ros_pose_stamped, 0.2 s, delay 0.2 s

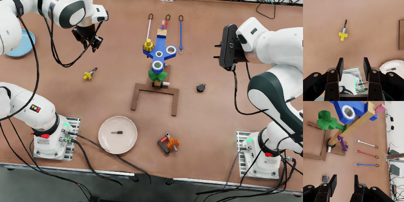R 225 -194 466, 48 38 -79, 86 0 52, 37. L 324 343 292, -6 10 -99, -32 -94 -7, 40. Camera -283 21 1153, 39 2 -92, 8 -100 1
right_pose: {position: {x: 0.2255, y: -0.1937, z: 0.4664}, orientation: {x: 0.632, y: 0.704, z: 0.318, w: 0.055}}
right_gripper: {position: 0.0366}
left_pose: {position: {x: 0.3236, y: 0.3433, z: 0.2919}, orientation: {x: -0.985, y: 0.161, z: 0.039, w: 0.043}}
left_gripper: {position: 0.0405}

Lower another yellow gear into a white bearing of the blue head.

right_pose: {position: {x: 0.2265, y: -0.1944, z: 0.4664}, orientation: {x: 0.633, y: 0.704, z: 0.317, w: 0.056}}
right_gripper: {position: 0.0361}
left_pose: {position: {x: 0.3234, y: 0.3644, z: 0.2363}, orientation: {x: -0.972, y: 0.223, z: 0.063, w: 0.045}}
left_gripper: {position: 0.0403}
